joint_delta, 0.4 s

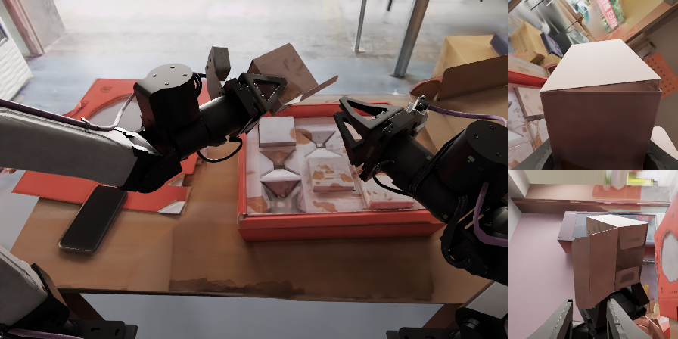R joints 35 45 12 42 -5 91, 247 -122 278, 76 63 16, 13 10 -99, 23. L joints -43 88 41 47 6 -55, 323 -20 262, 65 -76 1, -43 -36 82, 43. Camera -152 -14 579, 69 4 -73, 3 -100 -3

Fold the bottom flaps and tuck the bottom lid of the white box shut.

R503629451677494503501 L516473533427514961495
